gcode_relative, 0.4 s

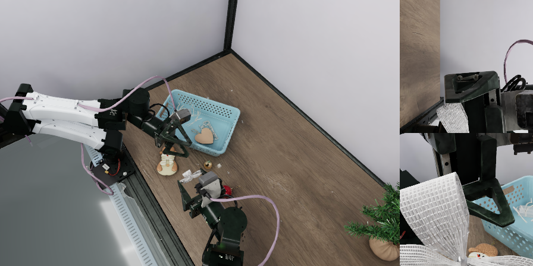R 151 -1 212, 4 100 -6, 99 -5 -10, 70. L 185 76 233, 38 -91 -17, 1 -18 98, 93. Camera 29 -214 832, 31 44 -84, 82 -57 0

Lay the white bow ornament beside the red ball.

T1 G91 G1 X4.8 Y-10.9 Z-31.2 A-16.3 B3.1 C-4.4 S64.3
T2 G91 G1 X34.4 Y22.2 Z-20.3 A16.8 B2.8 C1.1 S94.0
